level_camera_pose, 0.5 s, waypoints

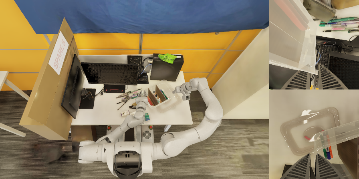R 374 1277 691, -21 93 31, -96 -14 -23, 12. L 91 1270 693, 13 42 90, -98 21 4, 18. Camera 1473, 1 87 49, 100 -1 0
R593819423479593531404486477012 L523817423513542590402521504018

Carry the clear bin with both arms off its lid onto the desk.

R543819415479593531403485480006 L472818419516542589402521507011
